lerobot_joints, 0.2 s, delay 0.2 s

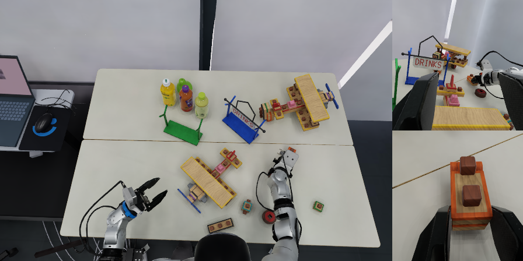R joints -46 -28 18 46 55 13 -34, 414 -306 33, 70 -49 -52, -55 -83 4, 31. L joints 13 58 17 -14 -77 -1 -54, 247 178 230, 59 -78 20, -81 -55 21, 49. Camera 41 49 1048, 44 2 -90, 2 -100 -2
{"right_j1.pos": -46.4, "right_j2.pos": -28.5, "right_j3.pos": 18.4, "right_j4.pos": 45.5, "right_j5.pos": 54.5, "right_j6.pos": 12.6, "right_j7.pos": -34.0, "right_grip.pos": 38, "left_j1.pos": 13.5, "left_j2.pos": 58.0, "left_j3.pos": 17.0, "left_j4.pos": -14.3, "left_j5.pos": -77.1, "left_j6.pos": -0.9, "left_j7.pos": -54.2, "left_grip.pos": 60}

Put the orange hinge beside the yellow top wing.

{"right_j1.pos": -37.1, "right_j2.pos": -37.5, "right_j3.pos": 15.2, "right_j4.pos": 2.5, "right_j5.pos": 67.1, "right_j6.pos": 32.2, "right_j7.pos": -51.8, "right_grip.pos": 20, "left_j1.pos": 13.5, "left_j2.pos": 58.0, "left_j3.pos": 17.0, "left_j4.pos": -14.3, "left_j5.pos": -77.1, "left_j6.pos": -0.9, "left_j7.pos": -54.2, "left_grip.pos": 61}
